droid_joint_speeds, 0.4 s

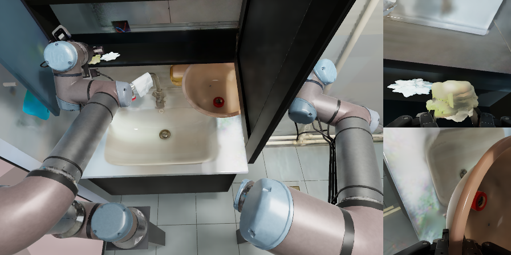R joints 64 -107 126 -114 -53 -2, 458 -203 249, 34 50 -80, 25 77 59, 16. L joints 83 -97 115 -157 -77 -11, 603 426 371, 76 14 -64, -18 98 0, 50. Camera -98 32 1008, 48 1 -88, -2 -100 -2

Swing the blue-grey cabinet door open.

[0.00, 0.00, 0.00, 0.00, 0.00, 0.00, 1.00, -0.03, 0.03, 0.00, -0.04, -0.10, 0.09, 0.88]
